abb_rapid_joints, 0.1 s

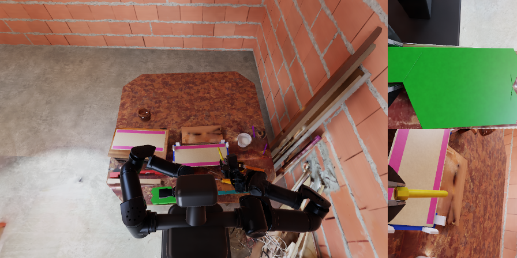R joints 15 -74 15 -153 -84 23 -53, 339 -177 173, 77 22 -60, 27 -96 -2, 17. L joints -75 20 -113 -117 -45 -72 -69, 169 96 21, -1 19 -98, 100 4 0, 48. Camera -90 4 1328, 49 -1 -87, -4 -100 -1
T_ROB_R: MoveAbsJ [15.1,-74.2,14.9,-153.3,-84.0,23.2,-53.4], vmax, fine, tool0;
T_ROB_R: g_MoveTo 16.9;
T_ROB_L: MoveAbsJ [-75.2,19.9,-113.4,-117.4,-45.2,-71.9,-68.6], vmax, fine, tool0;
T_ROB_L: g_MoveTo 48.2;

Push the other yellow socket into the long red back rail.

T_ROB_R: g_MoveTo 0.0;
T_ROB_L: MoveAbsJ [-75.2,19.7,-113.4,-117.2,-45.1,-71.8,-68.5], vmax, fine, tool0;
T_ROB_L: g_MoveTo 51.5;
